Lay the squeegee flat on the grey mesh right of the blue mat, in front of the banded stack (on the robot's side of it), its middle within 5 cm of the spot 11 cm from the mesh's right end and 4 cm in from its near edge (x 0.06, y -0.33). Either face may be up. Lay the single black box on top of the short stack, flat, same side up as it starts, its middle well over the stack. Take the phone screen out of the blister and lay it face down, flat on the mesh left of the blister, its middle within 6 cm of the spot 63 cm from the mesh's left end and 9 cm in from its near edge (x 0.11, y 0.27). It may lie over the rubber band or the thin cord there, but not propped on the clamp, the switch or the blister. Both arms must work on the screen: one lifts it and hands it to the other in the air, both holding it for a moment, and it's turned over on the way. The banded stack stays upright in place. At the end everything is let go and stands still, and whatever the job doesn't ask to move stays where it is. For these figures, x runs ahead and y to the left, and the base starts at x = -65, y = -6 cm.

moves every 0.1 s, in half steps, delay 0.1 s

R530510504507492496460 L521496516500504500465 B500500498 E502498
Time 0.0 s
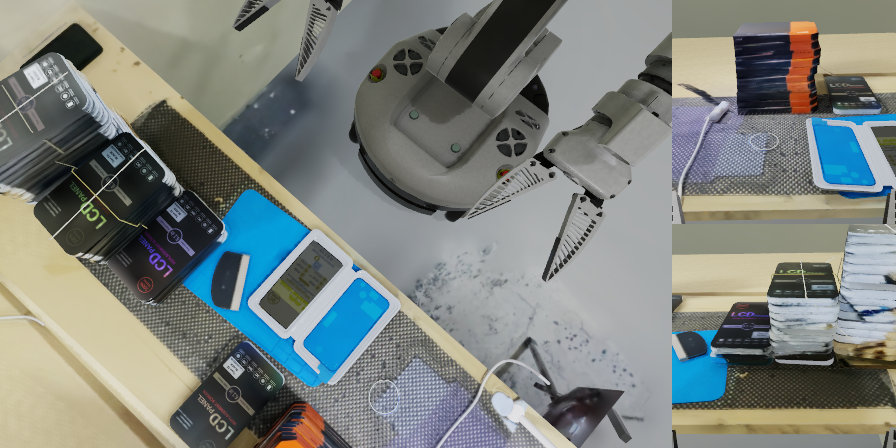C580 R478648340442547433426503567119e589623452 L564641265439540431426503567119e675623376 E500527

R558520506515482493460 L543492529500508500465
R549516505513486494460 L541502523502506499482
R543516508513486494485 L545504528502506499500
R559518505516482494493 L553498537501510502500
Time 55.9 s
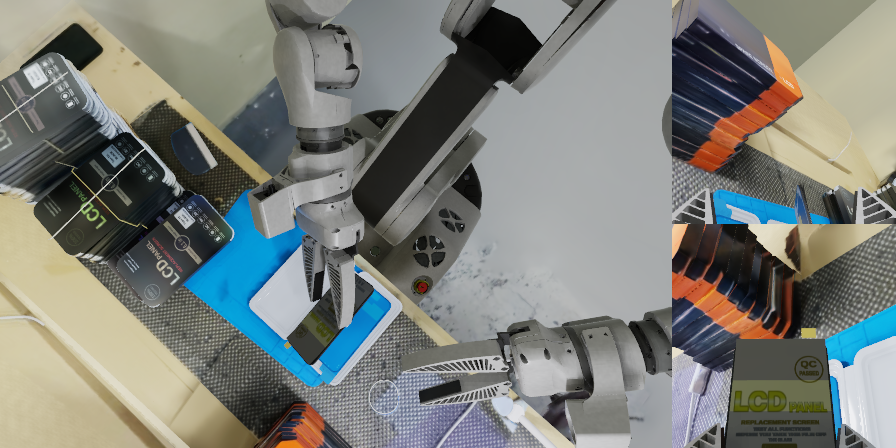C580 R505656241507558419447571546066e468566381 L531640222406526480467425557083e644627308 E500527

R511488488477502467500 L484508509531502518500e504492483
R512490490478502469500 L485512507531502518500
R512488490477502470500 L485514505530500516500
R515490490475502468500e518568524 L484508509531502518500
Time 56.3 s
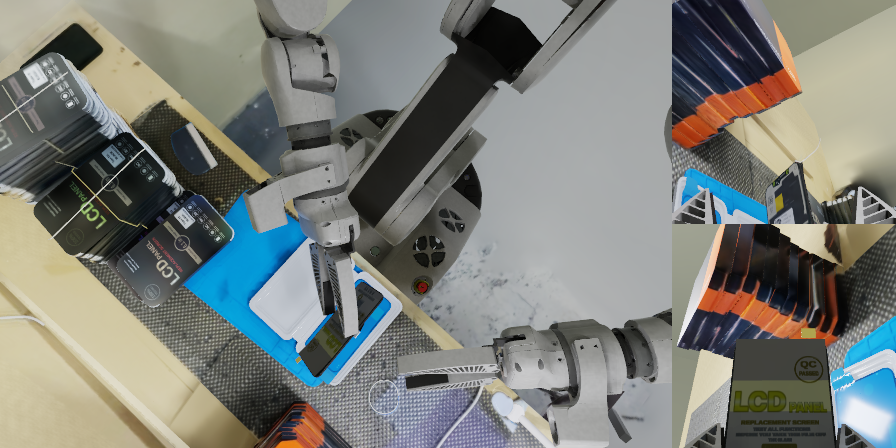C580 R508651238517541410462587533066e469574387 L529642224403519485477412541083e644626305 E500527

R515492490477502467500e523570520 L485510510533502519500e500494484
R507508499490500479500 L491508505519500510500
R507508499491500484500 L493508501515500508500
R506488489484500482500 L488500505519500513500e508490485
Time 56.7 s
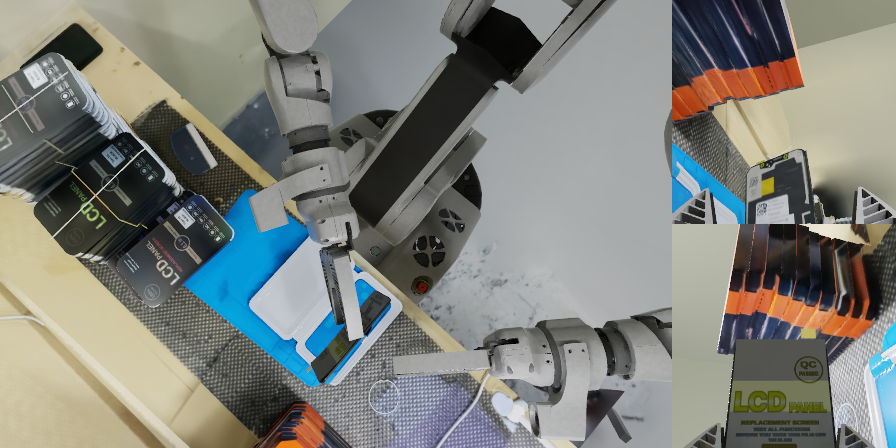C580 R511648236523522405481596518066e472586390 L526644226401510489488403523083e644626303 E500527

R511494491486500481500 L488502508519502513500e514488483
R507500496494500487500e517536507 L500516497511500504500
R507498496494500490500e518534508 L499506498510500505500
R504504499492500488500 L493498501509500508500
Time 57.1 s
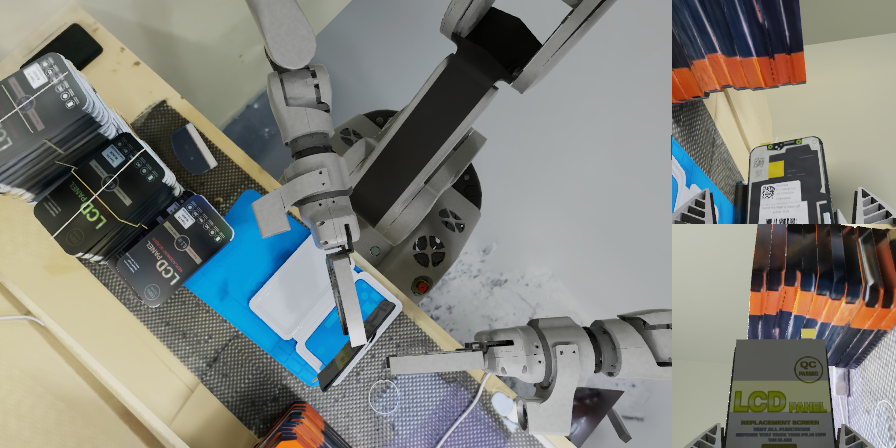C580 R513644234525511404490599509066e475592390 L525644227401505490494401513083e645624301 E500527

R507500496491500487500 L491500505512500508500e517488486
R508494493491500487500 L490500506513502509500e521484482
R508494493491500487500 L503518497514500504500
R503498495495500491500e516524500 L502506496508498503500
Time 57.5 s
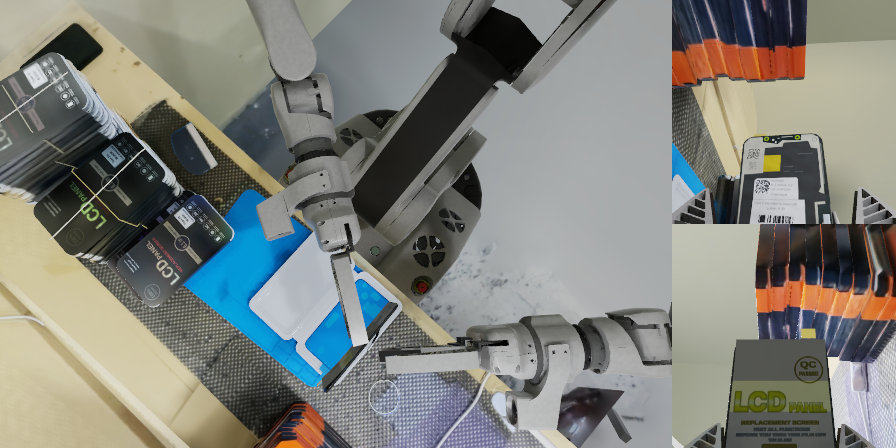C580 R514644233525502403499600502066e479597390 L523644228400499491501400504083e646623299 E500527

Re510516505
R500508503 Le507496496
R496504501 Le509494495
R496500498 L504506499
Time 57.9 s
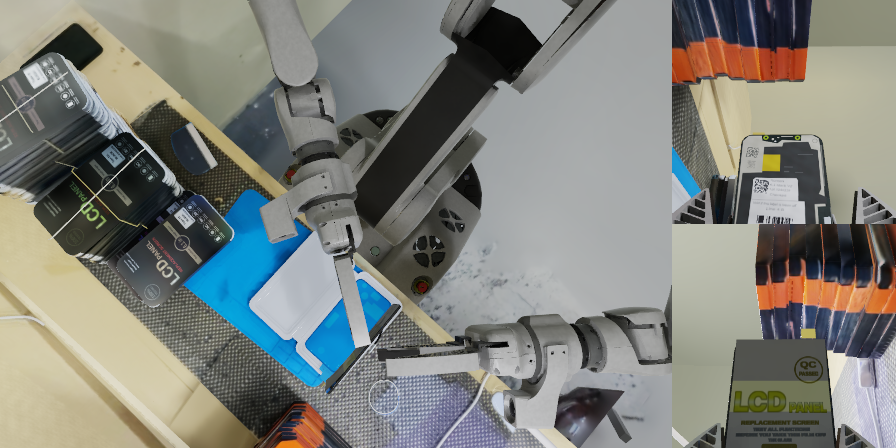C580 R515643233525500403501600500066e481600390 L523644228400498490502400502083e647622298 E500527

R496500498
hold
hold
hold
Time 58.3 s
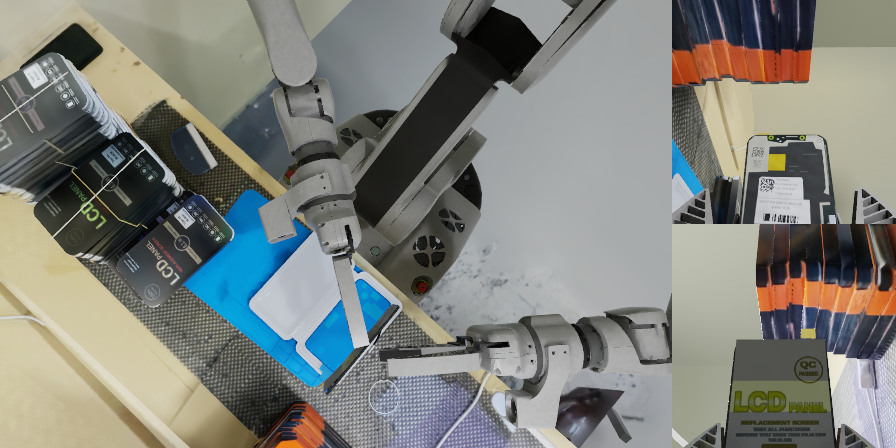C580 R514643233525500403501600500066e481600390 L523644228401498490502400501083e647622298 E500527

hold
hold
L480498499
L465498496
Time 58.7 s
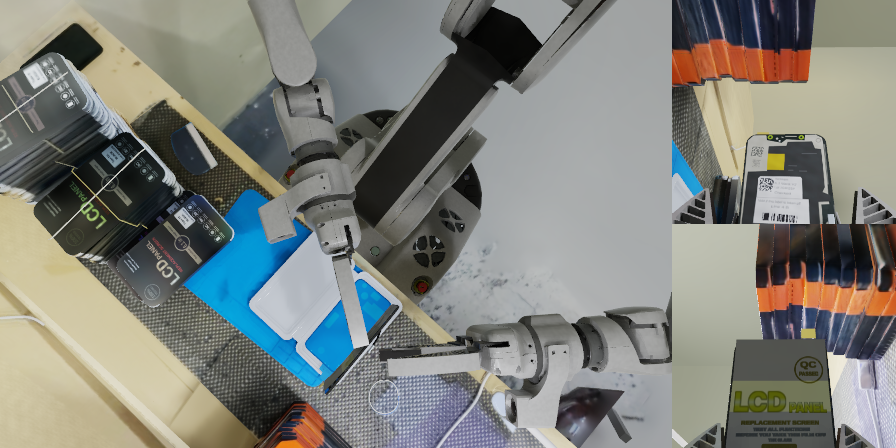C580 R514643233525500403501600500066e481600390 L523645228400498490502400502083e647622298 E500527

L459492496e490490477
L475496495e504486478
L490502488
L486504493
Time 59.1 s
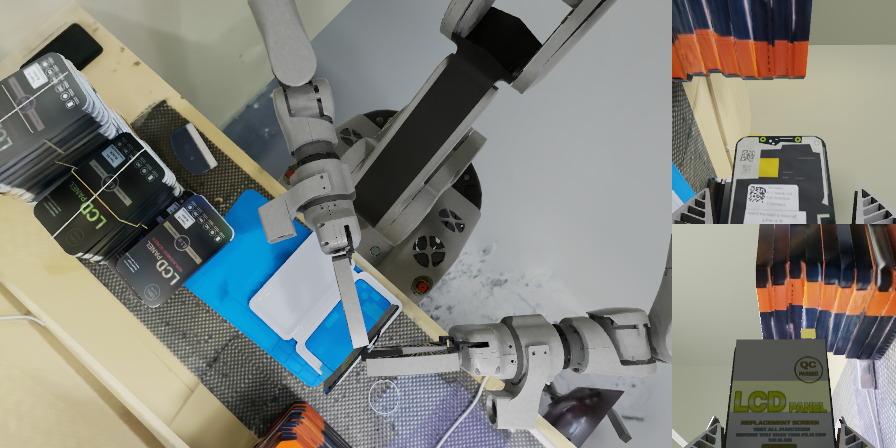C580 R514643233525500403501600500066e481600390 L516643228400497491502400501083e646621295 E500527

L482498497
L482498497498500501500e498490483
L483498496e501486480
L491498489
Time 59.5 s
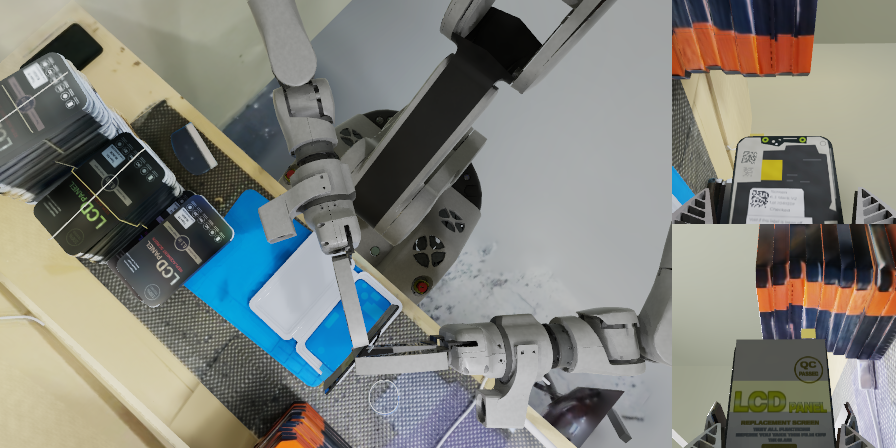C580 R514643233525500403501600500066e481600390 L513644228400498491502400502083e645620294 E500527

L489496494
L489496496
L492498497
L496498498
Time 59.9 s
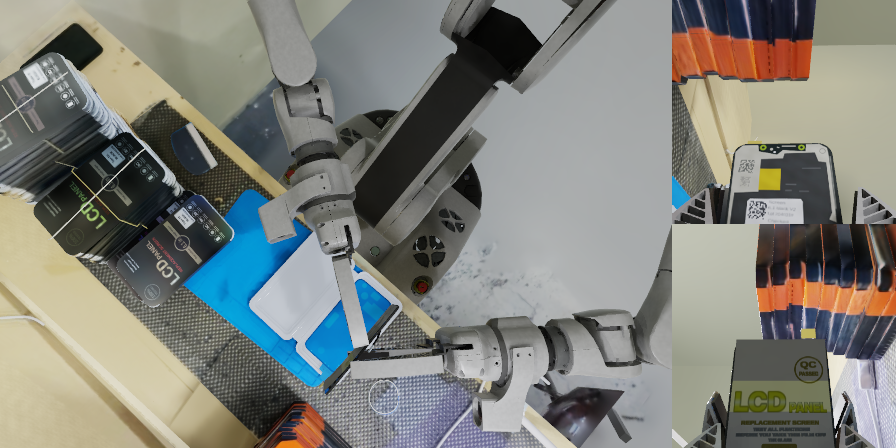C580 R514643233525500403501600500066e481600390 L511644227400498490502400502083e645619292 E500527

L497500500
Le501494492
Le501494492
L502500496
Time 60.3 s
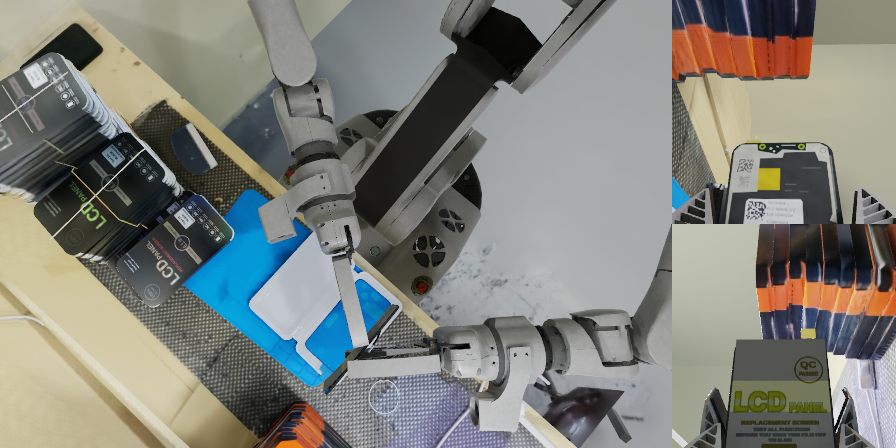C580 R514643233525500403501600500066e481600390 L511643227400498491502400502083e645619292 E500527

hold
hold
hold
L500500500500502500495
L500500500500502500495
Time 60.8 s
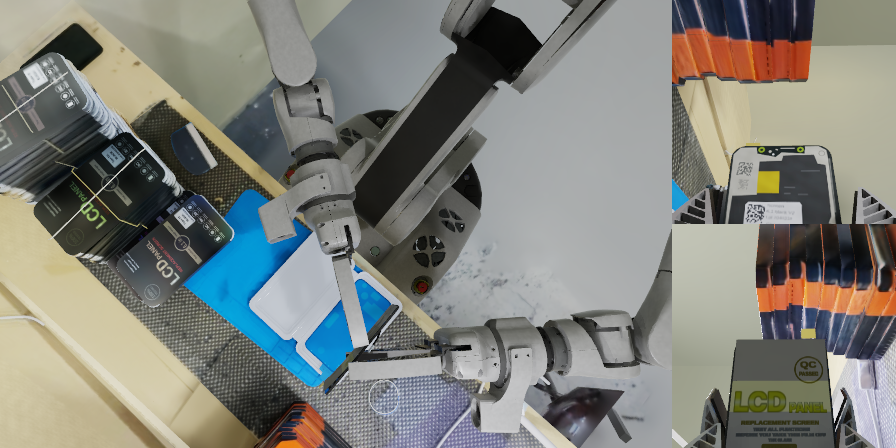C580 R514643233525500403501600500066e481600390 L511643227400498490502400502082e645619292 E500527

L497498500500500500490
L497500503500500500490
L498502501500500500490
L500500500500500500490
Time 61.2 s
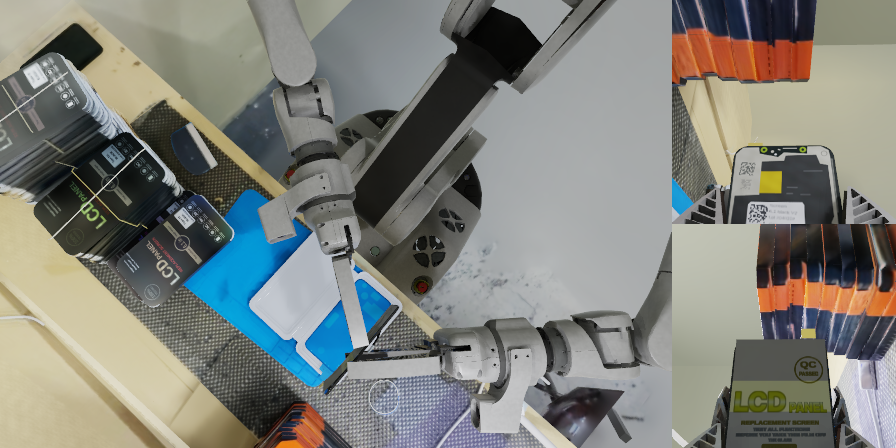C580 R514643232525500403501600500066e481600390 L511644227400498490502400502070e645618291 E500527

L500500500500500500495
L500500500500500500495
L500500500500500500495
L500500500500500500505
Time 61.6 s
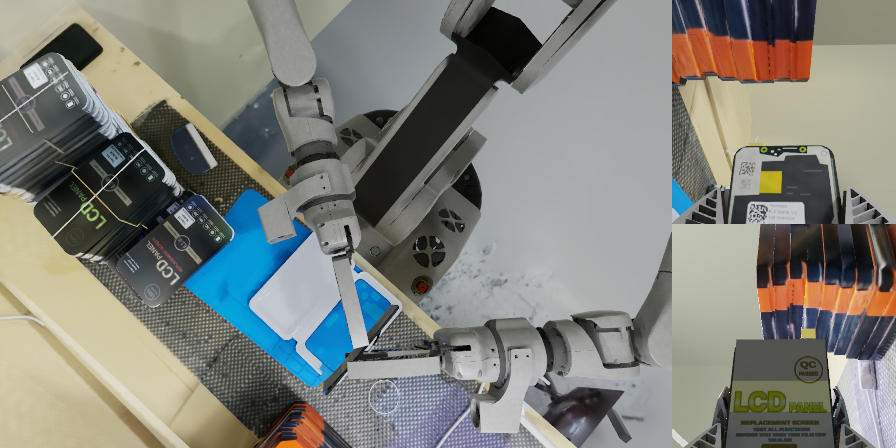C580 R514643232525500403501600500066e481600390 L511644227400498490502400502070e645618291 E500527

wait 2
R500502500500502500523
R500502500500502500523
R500500500500500500514
hold
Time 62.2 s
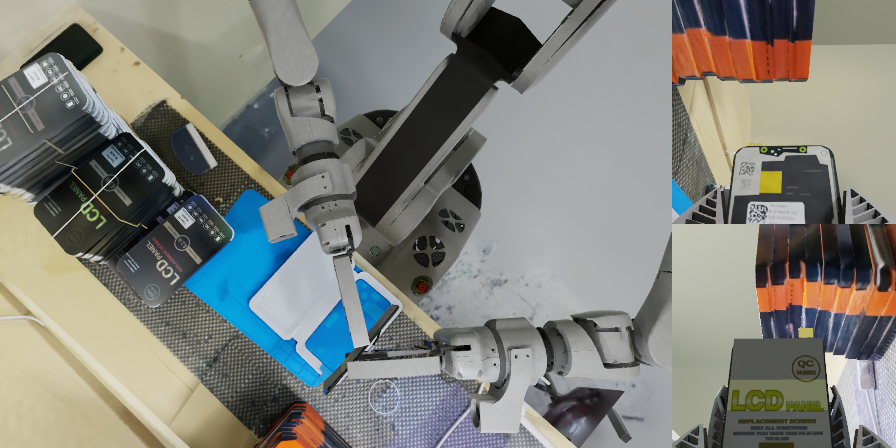C580 R514644233525500403501600500086e481600390 L511643227400498491502400502070e645618291 E500527

hold
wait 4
R498500513 L521504482497500497500
R494500524 L540506463496500495500
R490502535 L538510459486500483500
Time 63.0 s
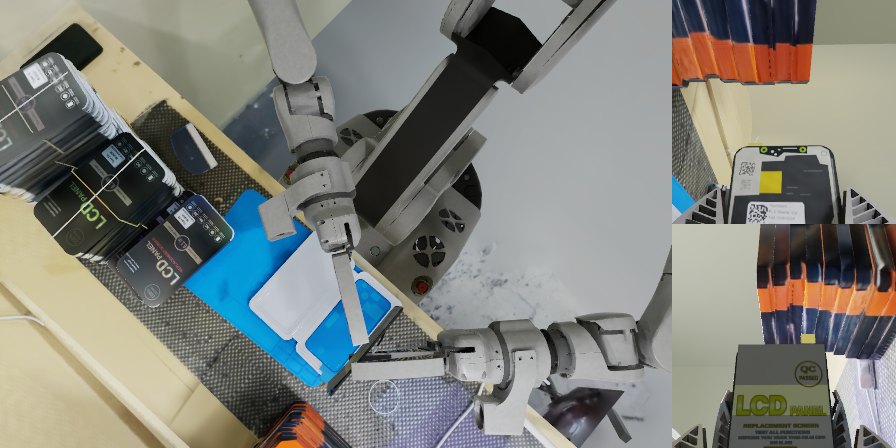C580 R514643234525500403502600500087e480600391 L513644225400498491501400503070e646617290 E500527

R487500540 L527512466476500473500
R487500537 L520512475471500470500
R485500532 L522520476473500468500
R488500523 L523520475474500470500e531476489
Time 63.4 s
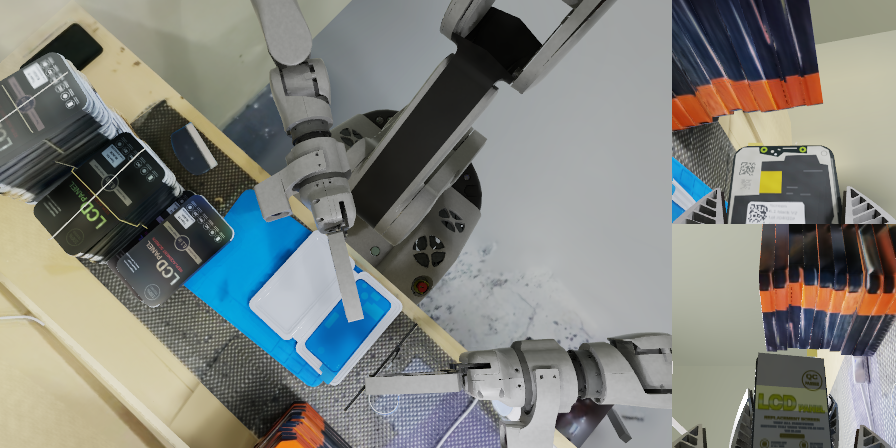C580 R512643241525500403502600500087e478598397 L519647220401514490484403518070e651613288 E500527

R492498518e500502524 L523518472472498471500e529474488
R495498515e501504520 L523518472471498470500
R496504517 L522518476473500468500
R497502515 L522520476473500468500
